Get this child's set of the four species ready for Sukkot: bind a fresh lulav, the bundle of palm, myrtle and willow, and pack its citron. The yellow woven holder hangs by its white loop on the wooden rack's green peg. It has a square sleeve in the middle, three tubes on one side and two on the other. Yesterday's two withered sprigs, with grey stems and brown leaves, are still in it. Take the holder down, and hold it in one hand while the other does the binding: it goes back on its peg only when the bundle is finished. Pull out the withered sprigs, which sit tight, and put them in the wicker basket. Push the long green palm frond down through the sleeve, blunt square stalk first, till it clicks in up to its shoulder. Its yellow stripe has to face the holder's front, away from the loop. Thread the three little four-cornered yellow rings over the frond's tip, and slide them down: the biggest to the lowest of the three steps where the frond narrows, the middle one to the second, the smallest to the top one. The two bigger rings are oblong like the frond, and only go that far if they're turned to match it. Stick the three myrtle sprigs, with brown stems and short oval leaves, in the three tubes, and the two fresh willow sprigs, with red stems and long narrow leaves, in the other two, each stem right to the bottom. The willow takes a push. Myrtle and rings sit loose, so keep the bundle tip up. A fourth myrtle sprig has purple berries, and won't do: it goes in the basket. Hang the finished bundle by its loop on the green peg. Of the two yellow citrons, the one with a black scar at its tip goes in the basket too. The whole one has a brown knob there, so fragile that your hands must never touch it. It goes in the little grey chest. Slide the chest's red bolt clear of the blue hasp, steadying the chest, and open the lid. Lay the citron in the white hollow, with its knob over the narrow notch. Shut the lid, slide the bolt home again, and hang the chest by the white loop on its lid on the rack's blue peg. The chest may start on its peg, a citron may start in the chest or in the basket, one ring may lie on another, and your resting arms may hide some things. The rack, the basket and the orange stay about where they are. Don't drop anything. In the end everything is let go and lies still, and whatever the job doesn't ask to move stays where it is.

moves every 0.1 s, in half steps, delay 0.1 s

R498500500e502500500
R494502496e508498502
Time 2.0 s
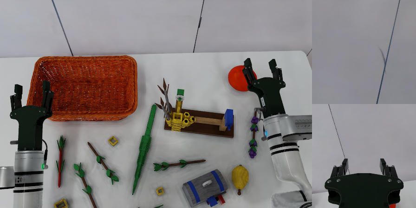C560 R564641364487485598596523516063e567608256 L432635342494469595597476498064e435612243

R488504493e516496501
R481506489e526492503
R479504485500498500500e542488506
R477500481e556482507
R479494479e569478508
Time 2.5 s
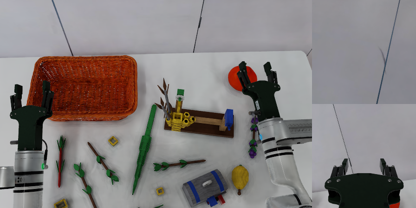C560 R559642362486485598596523517063e568608256 L432635342494469595597476498064e435612243

R491484478e558480505
R495482478e544484502
R489480479e540484500
R489478479e536484500
R495478480e532486498
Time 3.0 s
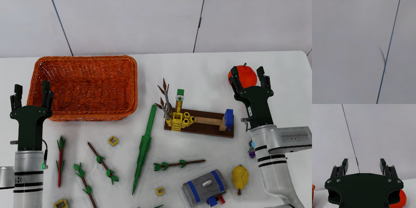C560 R554638356486485598596523517063e580604257 L432635342494469595597476498064e435612243

R497480482e526488499
R499484486e520490497
R502490492e512494499
R502496498e504498500
hold
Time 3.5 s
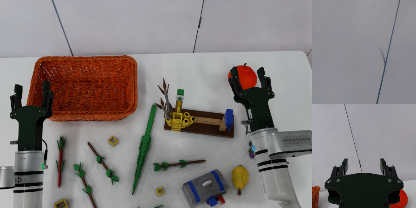C560 R553634353486485598596523517063e586601257 L432635342494469595597476498064e435612243

hold
hold
hold
R489512483490500499480
R476524463482496497480
R467532450476492497487
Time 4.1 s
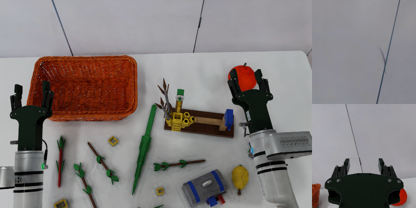C560 R552635352486487598596522516057e587601256 L432635342494469595597476498064e435612243

R469534448474492493500
R471530453476494495500
R472532455476494495500
R465538454474494493500
R466536458476494493500
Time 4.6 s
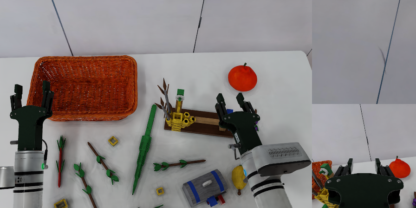C560 R542644338480511597596521518044e595597254 L432635342494469595597476498064e435612243

R464538462476496493500
R458544464475496489500
R454538468477496491500
R451540475477498491500
R447544481477500489500
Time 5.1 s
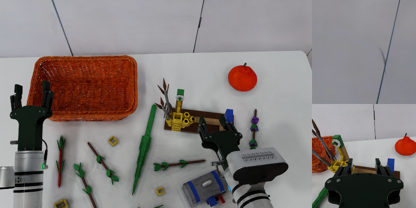C560 R532654329479534592597515517044e593597256 L432635342494469595597476498064e435612243

R445544483479500491500
R445542487481500489500
R452540493483500487500
R454534494485500491500
R464528496490500493500
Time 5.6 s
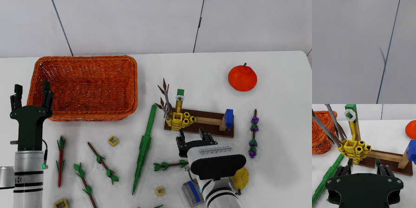C560 R522664327484550585599507515044e583600260 L432635342494469595597476498064e435612243

R474518497494500496500
R480514497494500496500
R482514499494500494500
R482512499494500496500
R484510499496500496500
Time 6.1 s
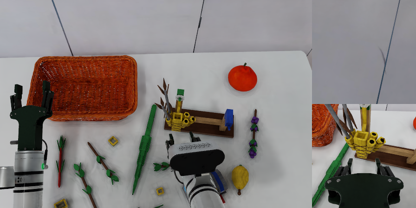C560 R516669326487557581599503514044e576602262 L432635342494469595597476498064e435612243

R488510499
R486510499496500498500
R488512499496500496500
R488508499
R492504498
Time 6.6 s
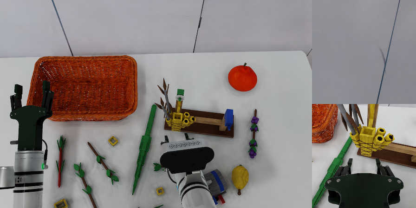C560 R513672326489560579599500514044e571602263 L432635342494469595597476498064e435612243

hold
hold
hold
R500502508498508500500
R503506518498514500500
R499506520500518500500
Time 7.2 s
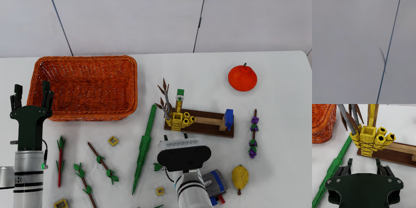C560 R513673327492560579599500511044e569603263 L432635342494469595597476498064e435612243

R499508518500518500500
R495508518500516502500
R499508520500514500500
R497504512500508500500
R494504508500506502500e483508489
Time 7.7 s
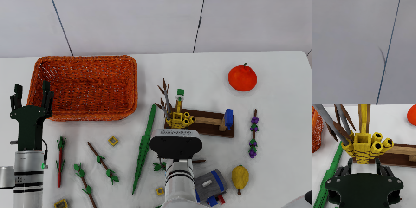C560 R514675333503560580600499496044e560605263 L432635342494469595597476498064e435612243

R499504512500508502500e481508487
R501506510498508500500
R499504510498506500500
R497504512500506500500
R499504514500508500500
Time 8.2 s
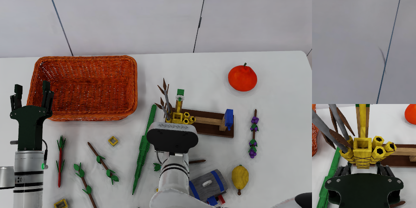C560 R515676336508561579599500490044e556606262 L432635342494469595597476498064e435612243

R496502506
R494500502500500502460
R498502500500500500460
R500500500500500500469
R500500500500500500477
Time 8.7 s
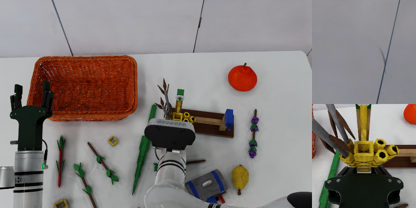C560 R514676337510561579599500487024e553605262 L432635342494469595597476498064e435612242

R500500500500500500477
R500500500500500500477
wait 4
R499494490 L515498483502508506460
R499488482 L528498466503516510460
R499482478 L535498450505522516467
R499480480 L537496444505526520486
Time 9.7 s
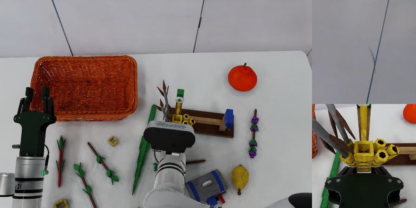C560 R514675335510561579599500487024e554605261 L435635339500468595598479492033e433612241

R499486486 L528498460505518514495
R497476484500498498490 L526496459505518512500e485500487
R495462478500494498490 L543496450505524516500e475498485
R493470482 L530498458505520514500
R489480491502488496490 L522498459505518514500
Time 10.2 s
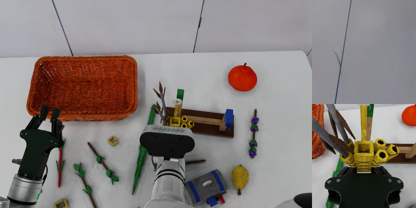C560 R512668330508561579599500490024e556605262 L446634326526465590595494470019e427612236

R477480491502478492490 L543496450505524518500e465492490
R482484495500482494490 L532498460503520514500
R480486499502478494490 L522498461505518514500
R472486500502470492490e526494507 L539496448505524516500
R476490501502478494490e520498501 L532496458505520512500
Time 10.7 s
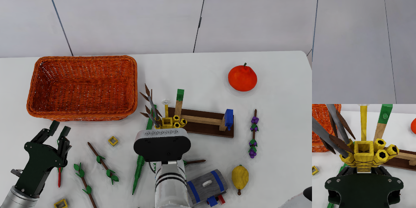C560 R507664328497561580600494508024e560604264 L455633315546466582588508454019e421610235

R480490501502480494490 L524498461503520514500
R472486500501472490490 L539498450505524518500
R476486501502476494490 L528498458503520514500
R476484501506476492490 L530496464505518514500
R470484498507468488490e521488509 L546494459505524516500
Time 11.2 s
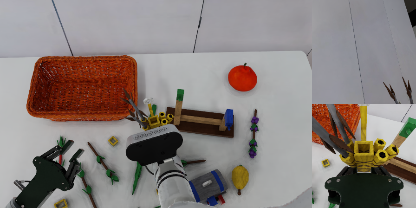C560 R500661327484560578595488528024e564601267 L464632303564470571577520439019e412605235

R462480498509464487490e521486511 L549490487503518510500
R466480500509468489490 L541488518502506506500
R480486501508480494490 L527490519
R478484501508478494490 L508496508
R474482499511474489490 L498500504
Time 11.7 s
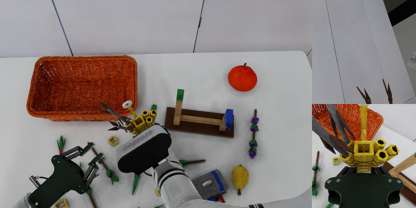C560 R492658326470557576583477550024e568598270 L473630302572473564569526433019e407601239

R478482501510480491490e508492506
R482486501508484494490e508496502
R482488499508484496490
R484488499508484494490
R484488499508484494490
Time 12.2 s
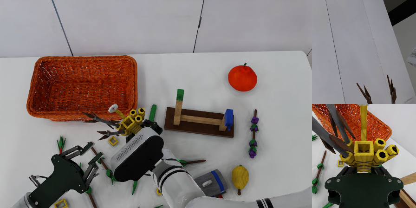C560 R488655326461554575573468561024e570595272 L473630302572473564569526433019e407601239

R490492501504490496490
R492492500504492496490
R488490501506490496490e506498500
R486490499506488496490e508498500
R490492501504492498490
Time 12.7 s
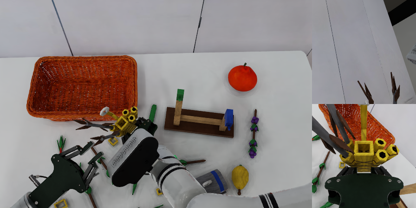C560 R484653326456553572564462567024e571593274 L473630302572473564569526433019e407601239

R496496502
R498496502
hold
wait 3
L511496509
L517494517498502500500
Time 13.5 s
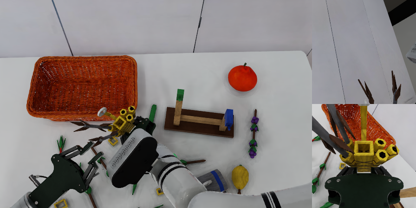C560 R484652326454552572562460568024e571592274 L473630302572473564569526433019e407601239

L519492517
L509496510
L508496508
L511496509
L511496509
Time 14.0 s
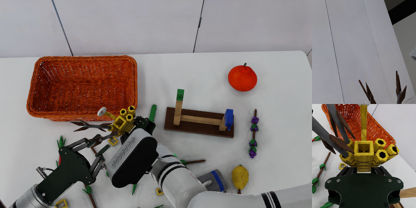C560 R484652326454552572562460568024e571592274 L477629306573474563569526432019e407600242

L511496509
L513496509500502500500
L512496507
L506496504500502498481
L504498500500502498481
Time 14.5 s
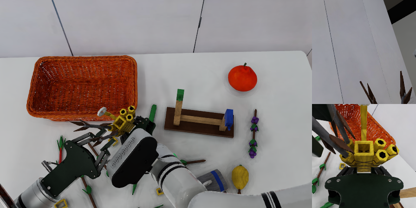C560 R484652326454552572562460568024e571592274 L479628308573474563568526432015e408600244

L502498500500500500490
L502498498500500500495
L502498498500500500495
L500500498500500500495
hold
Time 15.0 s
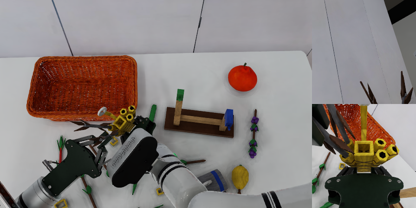C560 R484652326454552572562460568024e571592274 L479628309573474563568526432005e407599244

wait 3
L497484490
L493470480
L491462474
L489466475
L489464475
L485462475
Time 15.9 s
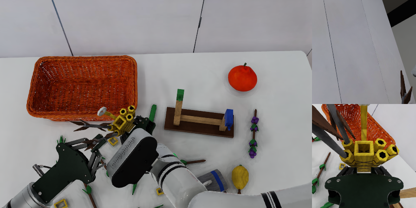C560 R483652326454552572562460568024e571592274 L478620304573473563568526431005e400593242

L462488472492498504496
L440518471486498509496
L445524479486498509496
L447528491486498509496
L444540497485496511496
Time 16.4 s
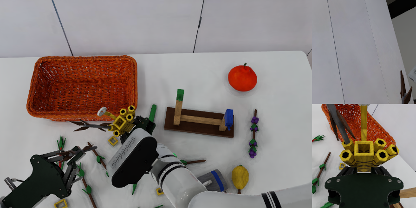C560 R484652326454552572562460568024e571592274 L469619297574480565568523430005e392586238

L438548501485496515496
L458532502491498511496
L467528524493498516496
L466536544489498523496
L461536554489498527496
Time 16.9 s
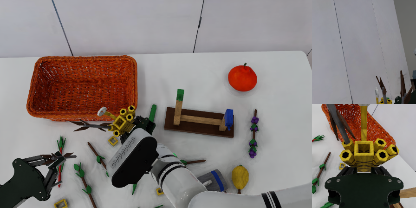C560 R484652326454552572562460568024e571592274 L457629299574497567566523428005e389579237

L467532560493498526496
L474528566493500526496
L476526569493500526496
L480520571495500526496
L484520571497500526496
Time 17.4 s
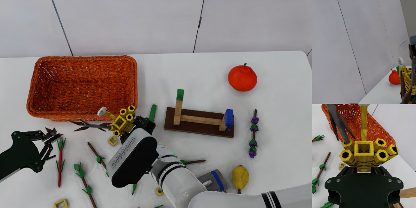C560 R484652326454552572562460568024e571592274 L450637314572519567560532427005e388570246

L484518573497500526496
L489512547499500516496
L489512549499500518496
L487522559497500524496
L486518569497500526496
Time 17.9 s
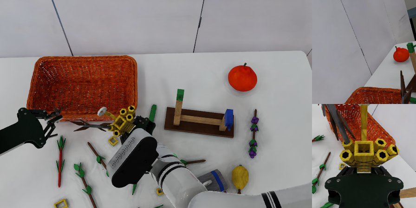C560 R484652326454552572562460568024e571592274 L448641326568532566554539425005e390565253

L488524567498500528496
L490526571498498532496
L493522558499498526496
L497524556499500526496
L495534562500500532496
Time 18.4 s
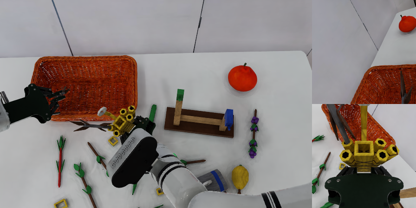C560 R484652326454552572562460568024e571592274 L445648344556550565542551425005e396560263

L502522546501500524496
L504526540501498526496
L499536550500498534496
L509542550500498536496
L511542547504498538496
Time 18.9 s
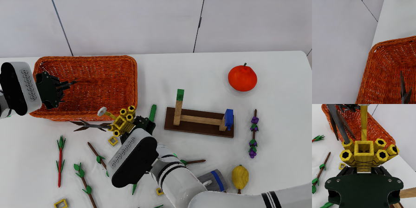C560 R484652326454552572562460568024e571592274 L443655355542562566528560425005e402560269

L510552536500496536496
L499566522496492536496
L501572518498496538496
L507572520500498538496
L515560517499500526496
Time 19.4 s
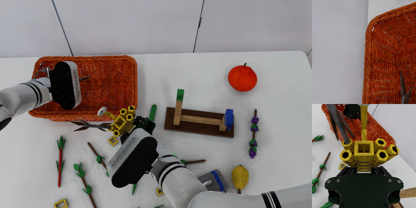C560 R484652326454552572562460568024e571592274 L444665367517570569507569428005e410579268

L523550509501502512496
L512542503500500506496
L508530502
L510522501
L506520500
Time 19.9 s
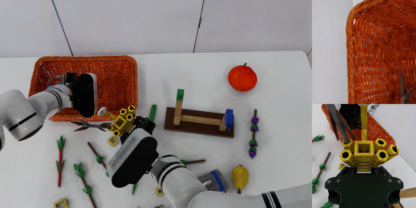C560 R484652326454552572562460568024e571592274 L445677370507571570498570429005e423588271

L504520498
L504518498
L504516500
L506516500
L506514500
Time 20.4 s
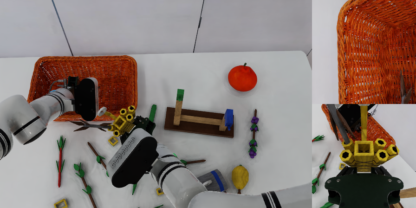C560 R484652326454552572562460568024e571592274 L445681370507571570498570429005e427589271

L506510498
L504504500
hold
hold
hold
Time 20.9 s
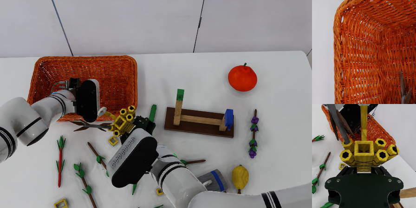C560 R484652326454552572562460568024e571592274 L446683370507571570498570429005e430590271

hold
L500502500500500502514
L500502500500500502512
L500500500500500500510
hold
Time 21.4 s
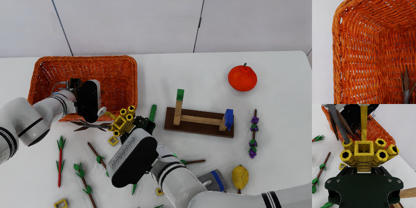C560 R484652326454552572562460568024e571592274 L446683370507571570498570429015e431590271

hold
hold
hold
L500476492
L499452484
